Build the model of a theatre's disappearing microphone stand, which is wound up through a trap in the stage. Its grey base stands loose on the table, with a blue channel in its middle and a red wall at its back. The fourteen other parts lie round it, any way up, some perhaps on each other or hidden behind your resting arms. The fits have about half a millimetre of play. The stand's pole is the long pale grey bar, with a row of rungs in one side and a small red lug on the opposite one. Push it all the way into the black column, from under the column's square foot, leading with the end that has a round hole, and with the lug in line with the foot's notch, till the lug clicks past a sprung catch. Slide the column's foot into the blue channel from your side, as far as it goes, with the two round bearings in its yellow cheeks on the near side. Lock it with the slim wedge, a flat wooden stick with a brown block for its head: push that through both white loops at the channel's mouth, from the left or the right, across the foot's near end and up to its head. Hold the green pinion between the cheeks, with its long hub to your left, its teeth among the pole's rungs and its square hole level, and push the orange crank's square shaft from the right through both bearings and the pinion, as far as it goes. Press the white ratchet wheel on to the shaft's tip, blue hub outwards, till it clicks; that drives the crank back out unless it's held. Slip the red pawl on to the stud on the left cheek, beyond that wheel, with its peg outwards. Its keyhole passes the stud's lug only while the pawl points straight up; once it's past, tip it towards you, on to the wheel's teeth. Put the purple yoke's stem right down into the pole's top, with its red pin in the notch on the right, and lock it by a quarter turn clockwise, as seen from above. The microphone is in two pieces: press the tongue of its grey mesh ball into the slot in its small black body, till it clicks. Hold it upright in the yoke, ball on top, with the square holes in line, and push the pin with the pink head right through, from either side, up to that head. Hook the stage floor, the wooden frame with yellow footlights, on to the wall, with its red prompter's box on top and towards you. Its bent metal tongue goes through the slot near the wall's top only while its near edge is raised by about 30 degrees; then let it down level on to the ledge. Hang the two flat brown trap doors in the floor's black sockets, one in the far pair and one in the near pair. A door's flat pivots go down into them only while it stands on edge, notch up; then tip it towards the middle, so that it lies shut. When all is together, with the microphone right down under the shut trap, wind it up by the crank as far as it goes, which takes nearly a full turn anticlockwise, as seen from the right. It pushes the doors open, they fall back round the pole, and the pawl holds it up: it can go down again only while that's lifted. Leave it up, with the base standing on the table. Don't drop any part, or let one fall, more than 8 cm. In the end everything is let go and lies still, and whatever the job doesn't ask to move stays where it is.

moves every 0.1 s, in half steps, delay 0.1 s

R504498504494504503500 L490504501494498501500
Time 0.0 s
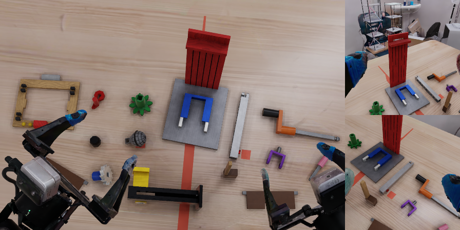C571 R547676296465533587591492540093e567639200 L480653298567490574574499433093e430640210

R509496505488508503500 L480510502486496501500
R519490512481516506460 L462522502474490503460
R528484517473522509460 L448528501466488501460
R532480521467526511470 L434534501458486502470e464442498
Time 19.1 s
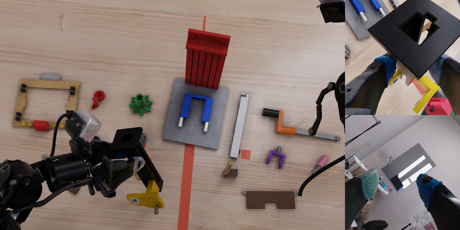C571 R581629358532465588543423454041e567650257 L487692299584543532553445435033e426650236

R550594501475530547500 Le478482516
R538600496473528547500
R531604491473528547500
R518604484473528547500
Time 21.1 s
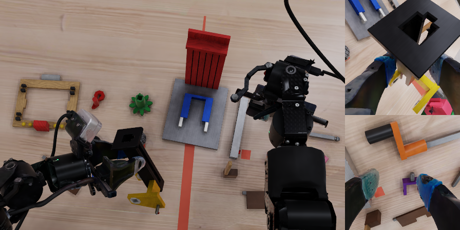C571 R549714319511599494589487456041e541652267 L487692299584543533553445435033e420644241

R402506442466506538500
R431502457475504527500
R453500471484502518500
R476498484491502509500
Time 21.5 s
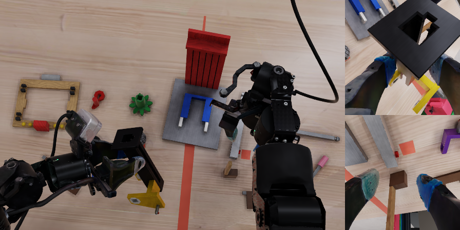C571 R535716310491597476589497455041e539652268 L487692299584543532553445435033e420643242

R491498493e512500501
hold
R508500497
hold
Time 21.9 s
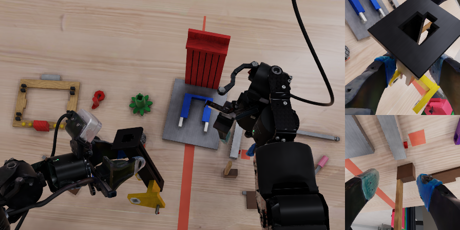C571 R533716309489596474589498454041e540652268 L487692299584543532553445435033e419643242

hold
hold
hold
hold
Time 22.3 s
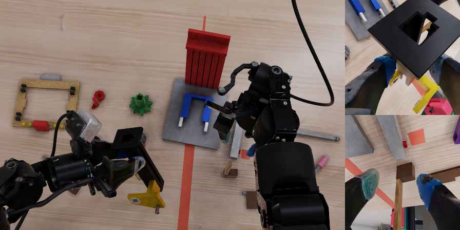C571 R533716309489596474589498454041e540652268 L487692299584543532553445435033e419643242

R500518496502500500494
R497532492502502502495
R495534488
R495530486
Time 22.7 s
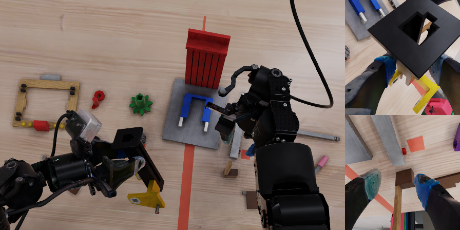C571 R534719309490596476588498453036e540652268 L487692299584543532553445435033e419643242

R493524489
R493520493
R494518497
R494516497e506500501
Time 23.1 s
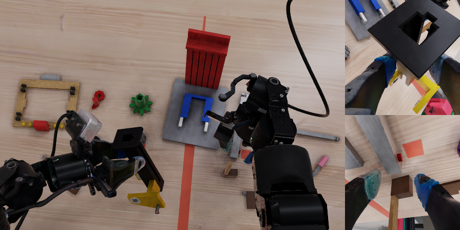C571 R533724307490596475588497453036e539651268 L487692299584543532553445435033e419643242

R494514497e508500501
R504516496
R506512499
R500504500502500498464
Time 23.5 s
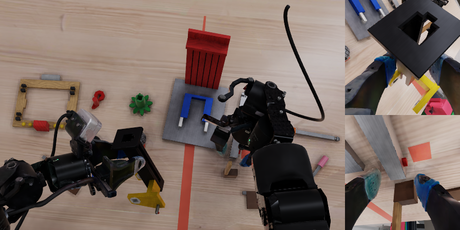C571 R532726306488596474588498453036e540651269 L487692299584543532553445435033e419643242

R498500502502500500464
R498500502502500500479
R500502498500500500482
R500502498500500500482
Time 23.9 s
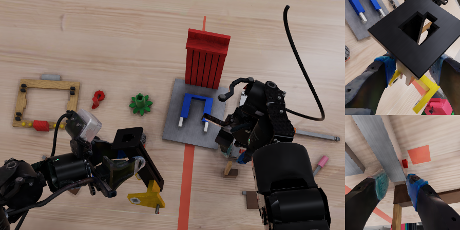C571 R532726307489596476588499453019e540651269 L487692299584543532553445435033e419643242

R500502498500500500482
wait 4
R500490500 L490496503504498504490
R500480500 L479492506511498507490
R507460511507500505490 L459486514524496516490
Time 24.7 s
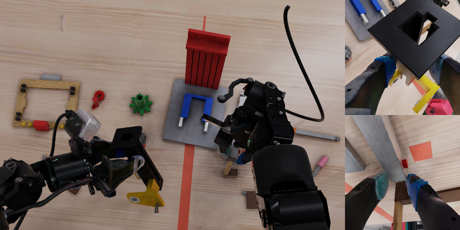C571 R531725306488596475588499453019e541652267 L486691300583543535554449434033e418641242

R514444523513498509490 L446482522532492523490
R520436536524496522490 L447478528537492524490
R518432542533496533490 L451476531541494524490
R513430529538498536490e558514454 L459474534543496524490
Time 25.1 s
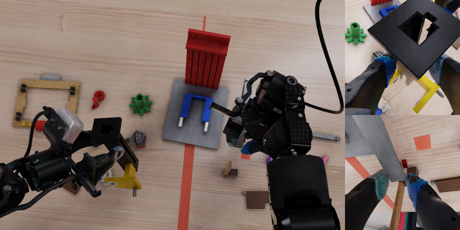C571 R533713312474596488588519457019e546655261 L476687305574545550564477427033e415635240

R503428514540498538490e557516444 L463470536542496522490e488476501
R488432485536490537490 L473466533544498520490e492482503
R468430467532490539490 L481466530544502522490
R456438446522486542490 L491464529546504519490
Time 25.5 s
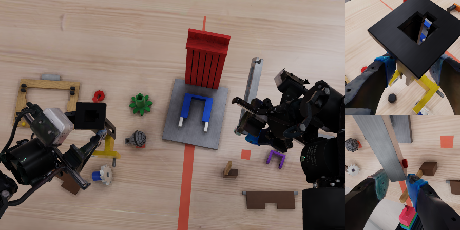C571 R529698310446584509578554469019e554658250 L470681312567537564566510426033e413632240

R453450432514482543490e527504433 L495462529546504519490
R448464421504486540490 L503460528546506517490
R443470415498492536490 L513458525548508515490
R435472410493500529490 L522462520548510515490
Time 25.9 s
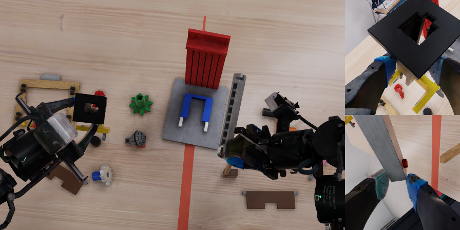C571 R519690295424564507561576478019e556659235 L471674317567524571559542431033e414633240

R432476404488506519490e501490409 L526468515546512515490
R430478405485512514490e502480403 L533470513546514515490
R433486398484512506490 L537472510546514515490
R432488402486514503490 L545478503546516513490
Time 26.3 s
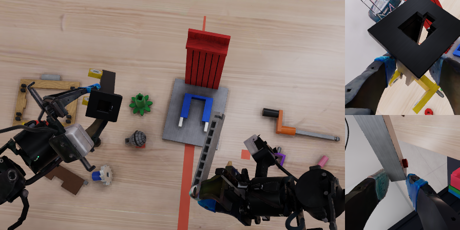C571 R506686276418557507552579466019e554656217 L477669319573510568545568442033e416638242

R432490406488514501490 L548482501544518514490
R449490433492512499490 L554488497542520514490
R463490455494508501490 L558492494544522514490
R485494489 L561500492542524514490
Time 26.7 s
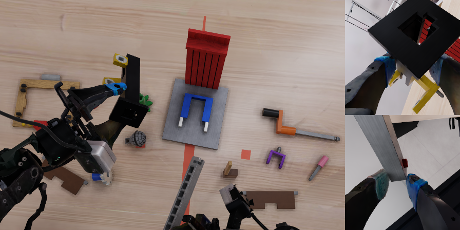C571 R496685262420558511549576457019e548651203 L488667317582499557528587460033e420644245

R494496503 L563506490540526514490
R501498508 L565512485540526514490
R501498508 L567518485538526516490
R501500506 L569530483536528516490
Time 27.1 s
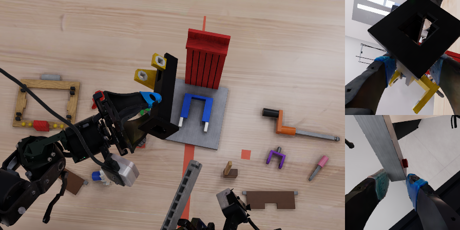C571 R495685262419558511549575456019e547650201 L501671314592498538510598481033e427649252

R500500504 L571534483536530514490
L567542487532528515490
L565544487530526515490
L550534495523520510490
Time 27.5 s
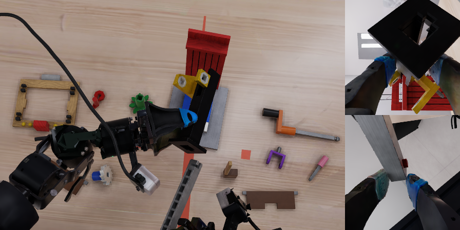C571 R495685262419558511549575456019e547650201 L514680310598504517496600502033e435654258

L538522498515514505490
L519510504508504503490e525510506
L506500503e512508497
L501496506
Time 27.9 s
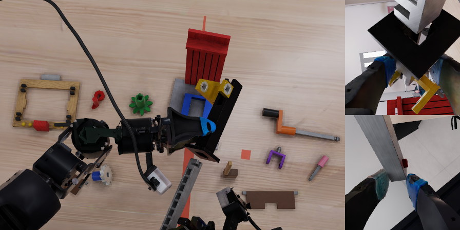C571 R495685263419558511549576456019e547650202 L519684309599507510492599508033e440655262

L502496504
L502496504
L502496504
L500496504
hold
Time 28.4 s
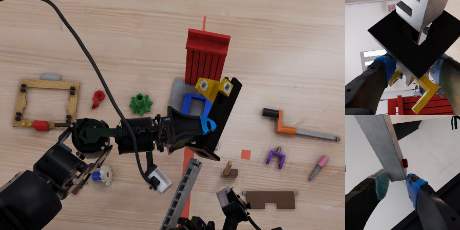C571 R495685263419558511549576456019e547650202 L519683309599506511493599508033e440656262

hold
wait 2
R503500506498500498490
R507502509498502496490
R511504513499502494490
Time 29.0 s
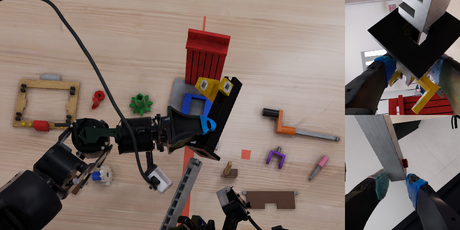C571 R495685264420558511549575455019e547651202 L519683309599506511493599509033e440656262

R509504507
R504502504
R504502500
R504502500
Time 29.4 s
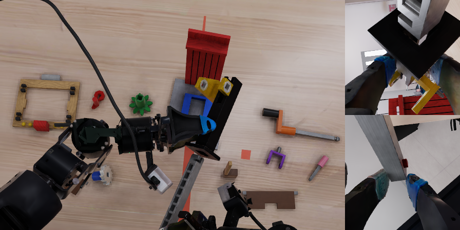C571 R496685264420560511550574455019e548652203 L519683309599506511493599509033e440656262

R504504500
R504504500
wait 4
R502500500
R504500502
R504500504498498498490
R504500504
R503500506
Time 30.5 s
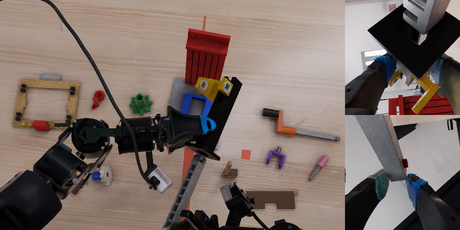C571 R497685265421561510551573455019e548652204 L519683309599506511493599509033e440656262

R500500500
hold
hold
R500498504
R503498510
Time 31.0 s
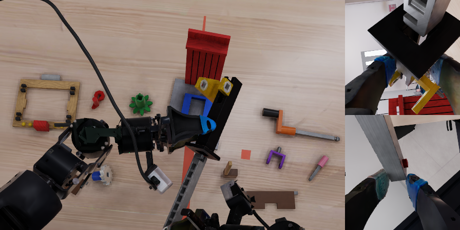C571 R497685265421561510551573455018e548652205 L519683309599506511493599509033e440656262

R503498512
R503498512502500502490
R503498510
R505498512
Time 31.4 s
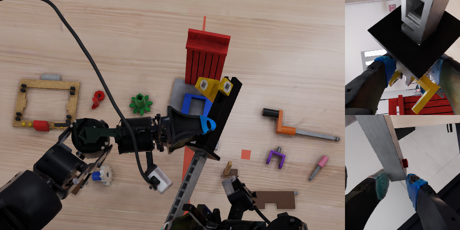C571 R498685267421560510551574455018e549653206 L519683309599506511493599509033e440656262

R503500508
hold
hold
hold
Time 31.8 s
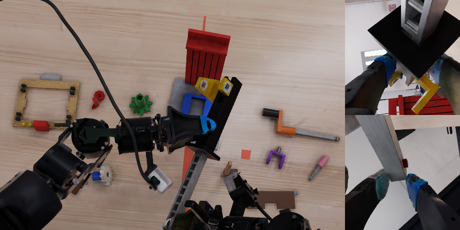C571 R498685268421560510551574455018e549654208 L519683309599506511493599509033e440656261

R503498508
R505498514
R508498517500500498490
R508498517
R513498529
